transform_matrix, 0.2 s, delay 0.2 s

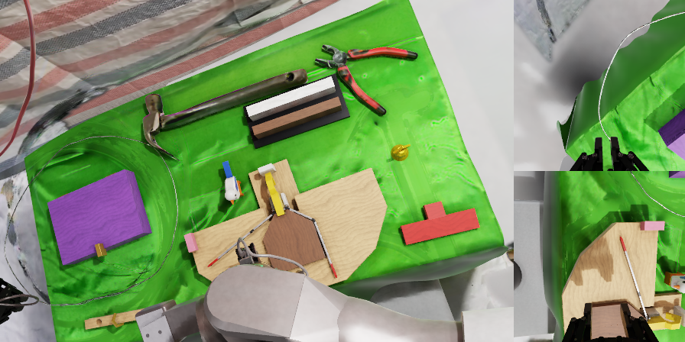R 272 46 81, 13 16 -98, 99 1 13, 35. L 339 473 60, -1 0 -100, 70 -71 -1, 10. Camera 278 -105 713, 21 16 -96, -29 -93 -22
right matrix: -0.033 0.991 0.129 0.272 0.987 0.012 0.161 0.046 0.158 0.133 -0.979 0.081; gripper: 0.035
left matrix: 0.712 0.703 -0.009 0.339 0.703 -0.712 0.001 0.473 -0.006 -0.007 -1.000 0.060; gripper: 0.010

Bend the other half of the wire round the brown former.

right matrix: 0.187 0.965 0.183 0.284 0.961 -0.219 0.168 0.018 0.202 0.145 -0.969 0.093; gripper: 0.040
left matrix: 0.965 0.261 -0.007 0.340 0.261 -0.965 0.004 0.388 -0.006 -0.005 -1.000 0.082; gripper: 0.008
